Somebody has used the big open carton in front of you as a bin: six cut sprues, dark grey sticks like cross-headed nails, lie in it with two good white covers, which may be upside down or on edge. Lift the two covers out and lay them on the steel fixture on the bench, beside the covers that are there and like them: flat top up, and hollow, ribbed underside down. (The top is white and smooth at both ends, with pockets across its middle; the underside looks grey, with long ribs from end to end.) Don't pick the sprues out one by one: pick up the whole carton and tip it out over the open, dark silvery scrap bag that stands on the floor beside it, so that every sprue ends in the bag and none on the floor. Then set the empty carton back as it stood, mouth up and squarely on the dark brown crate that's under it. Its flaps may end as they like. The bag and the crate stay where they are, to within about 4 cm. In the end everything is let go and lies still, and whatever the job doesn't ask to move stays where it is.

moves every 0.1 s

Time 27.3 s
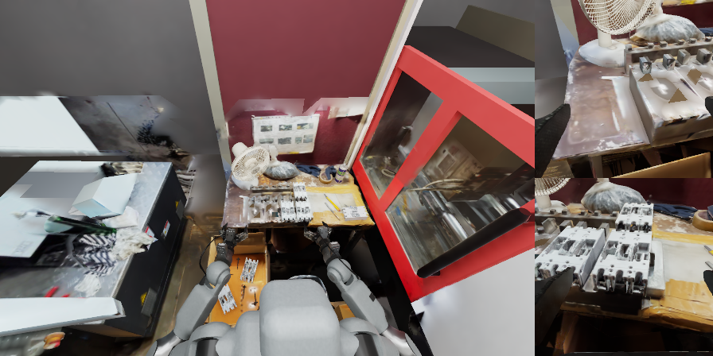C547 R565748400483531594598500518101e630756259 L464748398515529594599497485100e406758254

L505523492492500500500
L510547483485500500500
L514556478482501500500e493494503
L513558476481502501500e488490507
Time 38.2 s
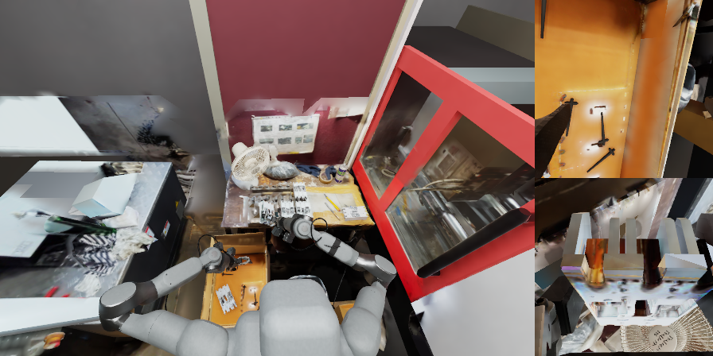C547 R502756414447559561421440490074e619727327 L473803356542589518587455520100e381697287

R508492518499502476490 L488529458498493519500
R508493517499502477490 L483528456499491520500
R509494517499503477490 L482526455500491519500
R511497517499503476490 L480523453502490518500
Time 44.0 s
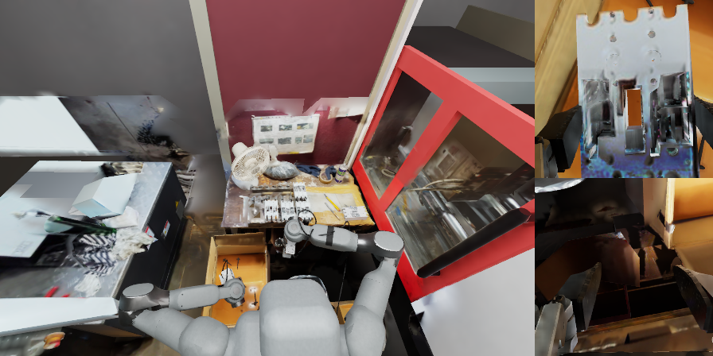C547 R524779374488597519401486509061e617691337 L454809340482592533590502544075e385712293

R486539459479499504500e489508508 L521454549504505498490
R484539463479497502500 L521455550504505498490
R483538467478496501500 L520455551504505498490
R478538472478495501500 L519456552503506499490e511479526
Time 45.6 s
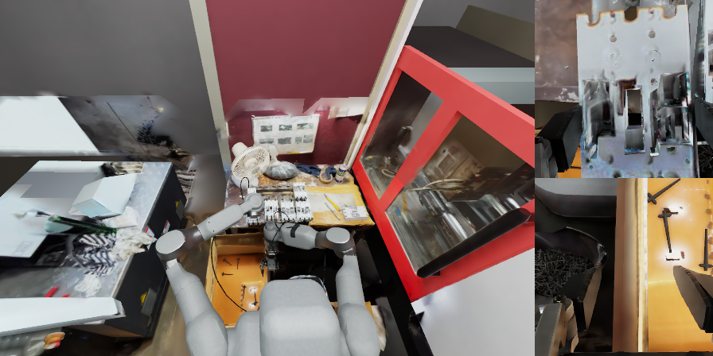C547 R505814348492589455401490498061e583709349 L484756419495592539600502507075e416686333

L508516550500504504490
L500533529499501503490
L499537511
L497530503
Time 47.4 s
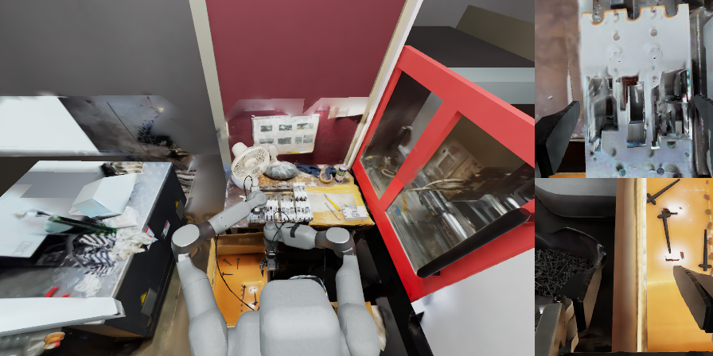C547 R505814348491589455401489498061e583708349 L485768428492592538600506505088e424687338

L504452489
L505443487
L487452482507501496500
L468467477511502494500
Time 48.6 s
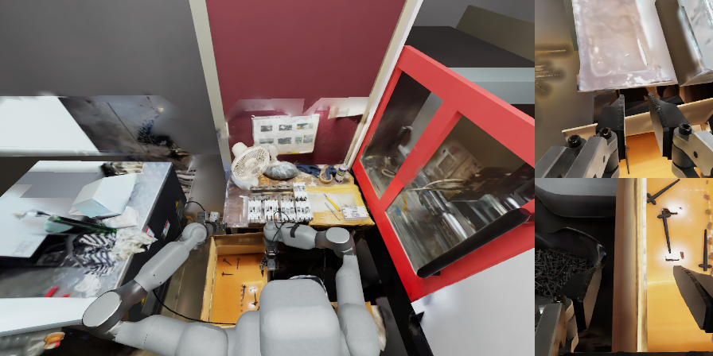C547 R505814348491589455401489498061e583708349 L443761399527577558596477486011e379692278

L454537466497506491482
L453538467496506491500
L456540466494507491500
L455542466493507491500
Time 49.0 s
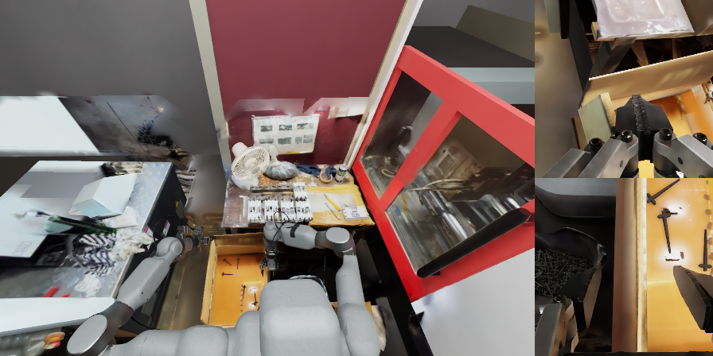C547 R505814348491589455401489498061e583708349 L428775385544575550590463476000e377693263

L459543464491508491500
L459545463490509492500
L461556456486510494500
L461571445481511496500
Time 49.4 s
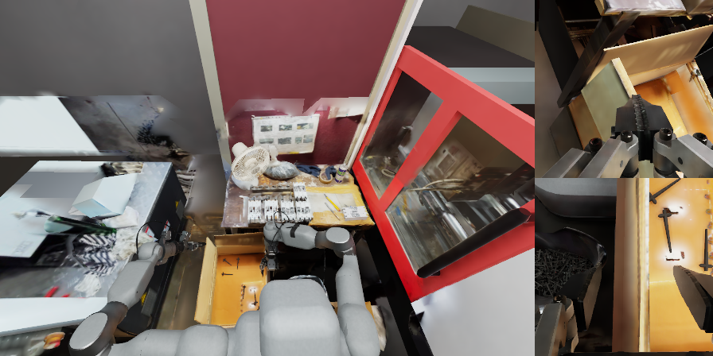C547 R505814348491589455401489498061e583708349 L419778380560567543580451466000e377693263

L500500500500500500500
L500500500500500500500
L518478504504506497500
L502509492498503500500
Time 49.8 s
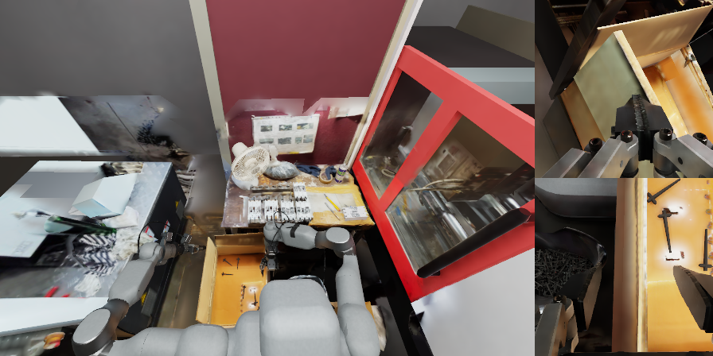C547 R505814348491589455401489498061e583708349 L420782377563568537577448463000e377694265

L498503498
L499502498
L499501499
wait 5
L482502489499502499500
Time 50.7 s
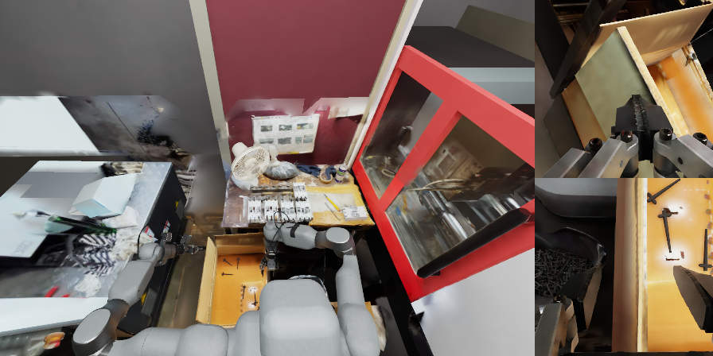C547 R505814348491589455401489498061e583708349 L419782375564568536576448462000e377694266

L464505478497504498500
L455521473494504499500
L460533472492505499500
L472543469488507498500
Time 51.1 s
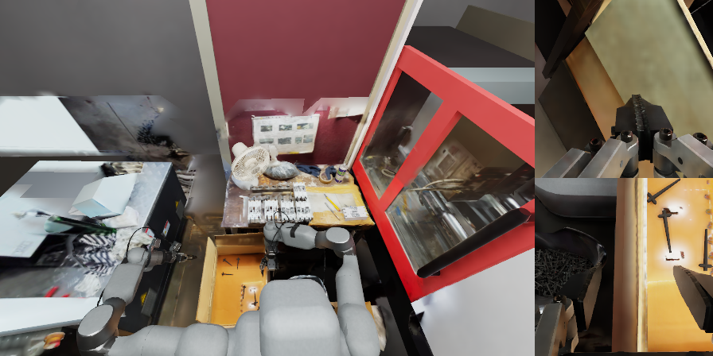C547 R505814348491589455401489498061e583708349 L406790363569568524571442460000e378695270

L476546469486508498500
L485549468484509499500
L490550467483509499500
L501549467483509499500
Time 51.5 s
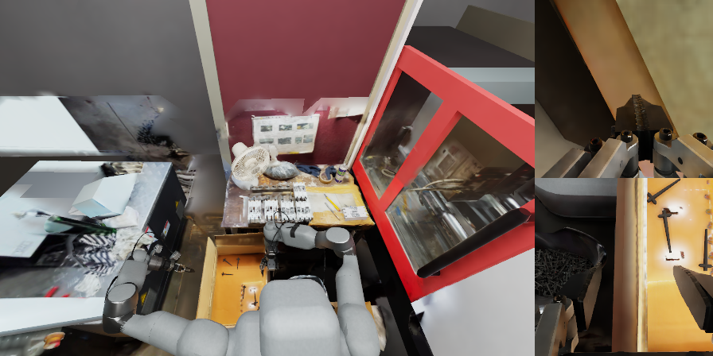C547 R505814348491589455401489498061e583708349 L403808350574567499562430465000e382703288

L506549468483509500500
L520544471486508500500
L528541473487507500500
L529528482492504500500
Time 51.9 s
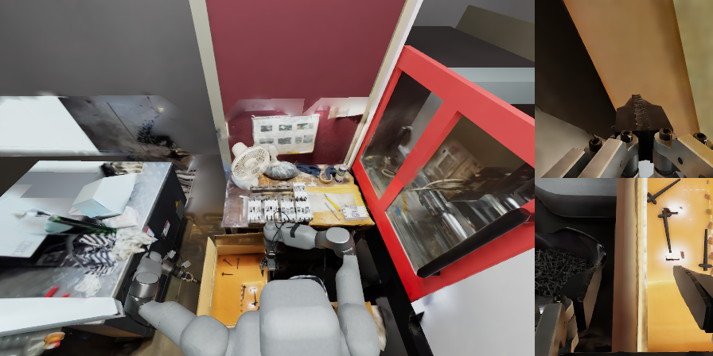C547 R505814348491589455401489498061e583708349 L412825340574564479558424472000e389712300

L525517490496502500500
L513506496
L506502498
hold
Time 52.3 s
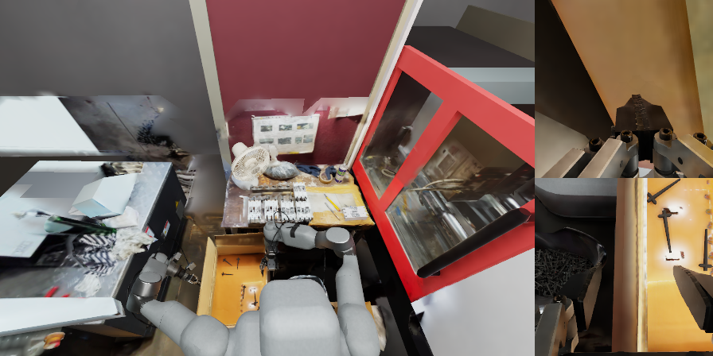C547 R505814348491589455401489498061e583709349 L416827338574563477558423473000e389713301

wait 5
R499511495 L505500500
R497522490501500499500 L510499500
R497531483 L514497501
R496533481 L515496502501500499500
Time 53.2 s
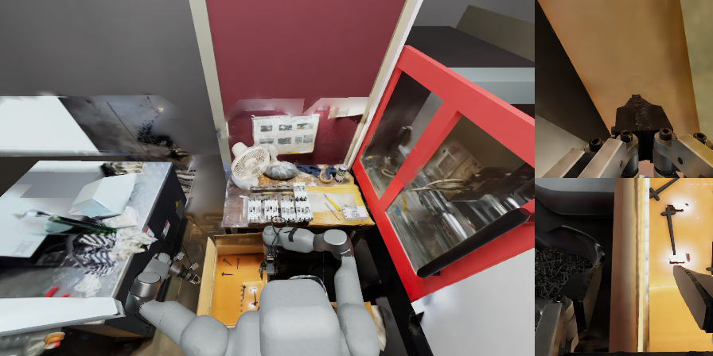C547 R504823345492590457401490498061e582713348 L420828338574564476558423473000e389712300

R498526485499500499460 L513496502
R499518490499500499460 L509496503
R500508496500500500460e501512496 L505497503
R501504498500500500469e503510497 L505498503
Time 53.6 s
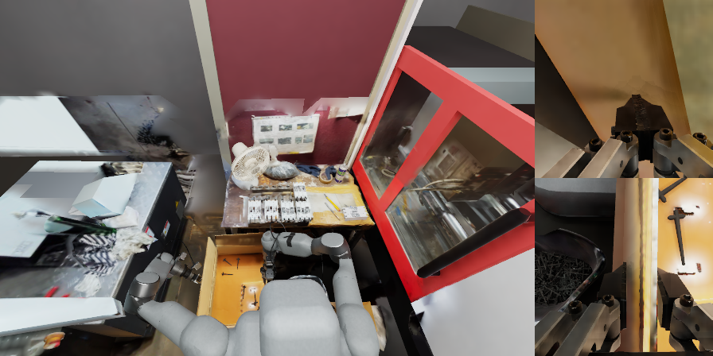C547 R504829341493590456400491497021e580717347 L424827338574563476557423473000e388711300

R499500499500500500480 L504498502e501493505
R499500499500500500481 L505498502e502493506
R494499498499500501481 L507497501500501499500
R489498497499501502490 L511496501500501497500
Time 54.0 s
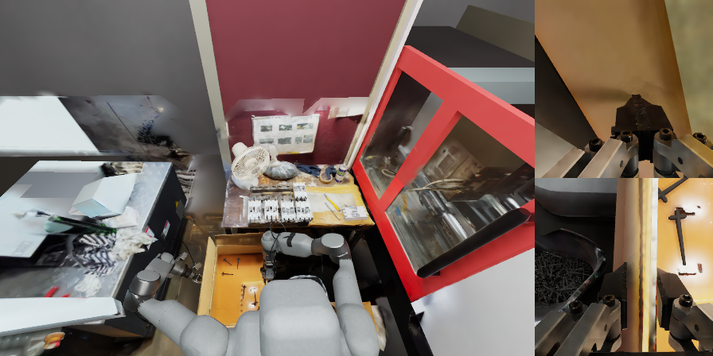C547 R504829341494590456400491497020e581718347 L424827339574564477558423473000e389710301

R486497496499501503490 L513495502500501496500
R484496495499501504490 L516494502500501496500
R484496495499501504490 L516494502500501496500
R484496495499501504490 L515494502500501496500
R484496495499501504490 L515493502501501496500
R484496495499501504490 L515493502501501496500
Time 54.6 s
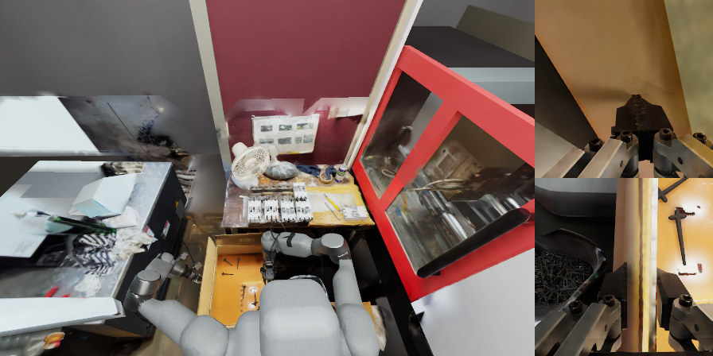C547 R504829341494590456400491497020e580718347 L424828339573564477558423473000e389710302

R485496495499501504490 L515493502500501496500e503498506
R485496495499501504490 L515493502500501496500e503499506
R484496495499501504490 L515494502500501496500
R484496495499501504490 L515494502500501496500
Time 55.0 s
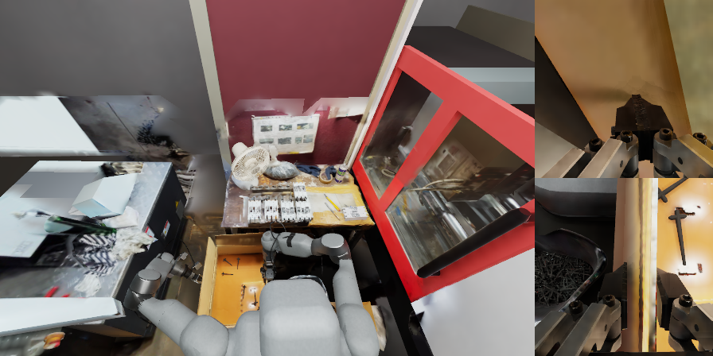C547 R504829341494590456400491497020e580718347 L424827339573564477558423473000e389709302

R484496495499501504490 L515494502500501496500
R483487495499501504490 L515484503500501496500
R481478494499502505490 L514474503501501496500
R473470488504505508490 L506460506505505498500
R465466485509508511490 L497451508509509501500
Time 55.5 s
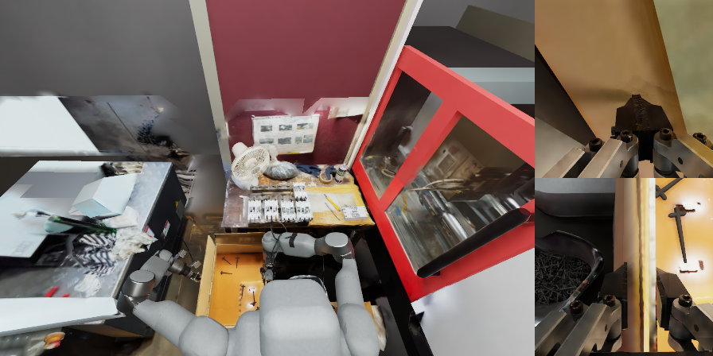C547 R501824339489591461401489502020e585716347 L423819339571566476558426467000e386702297

R460462480512510513490 L494443512513511503500
R460461480514511513490e531494492 L495439513515512504500
R463462486516510513490e527497491 L500438514516513504500
R464463489516510514490 L503441514517513504500
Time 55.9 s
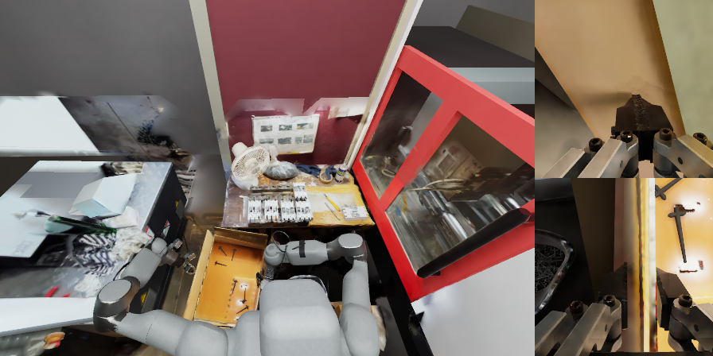C547 R492814334473595484404475514020e597713344 L415798343558579479559442444000e380690284

R468466494517510513490 L509444514517513503500
R470466500518510513490 L512446515517513503500e494489469
R473467506519509513490 L518448515517513502500e495493474
R476469509520509512490 L522451512516513502500
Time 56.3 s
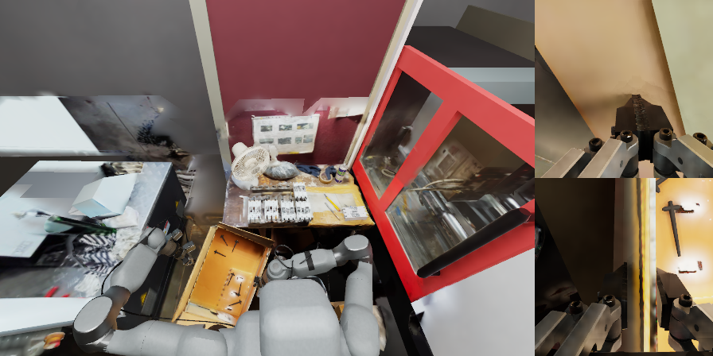C547 R487806334462592512411461522020e601713343 L415779352547588492553464424000e378686272

R480470513520508512490 L527456511515513502500
R481469517521508512490 L531457512516514501500
R487470522521508512490e507524490 L538460513516514501500
R490469523521507512490e519562467 L541463513516514501500
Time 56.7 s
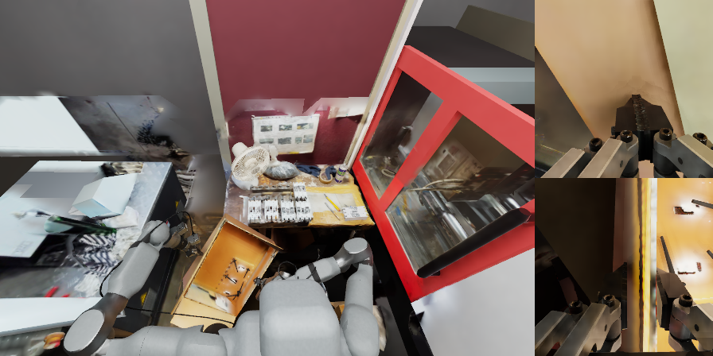C547 R489801341459582540417448521020e604719339 L422764361540591507543488410000e377687267

R499469527521509511490 L549467513516514501500
R505468529520509512490 L554469513516514501500
R514469532520508511490 L562475512515514501500
R522469535520507509490e533522454 L567479510514513500500
